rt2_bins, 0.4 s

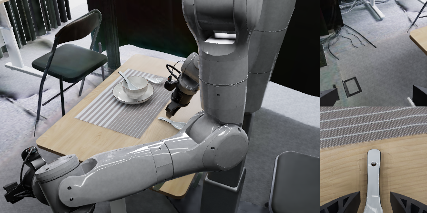R 245 -174 52, 40 -6 -91, -15 -99 0, 30. L 368 414 228, 76 -30 -57, -38 -92 -3, 80. Camera -146 775 843, 34 -73 -59, -91 -42 0

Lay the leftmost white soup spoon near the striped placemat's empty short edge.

0 133 127 118 128 128 126 158 128 128 128 128 128 128 0
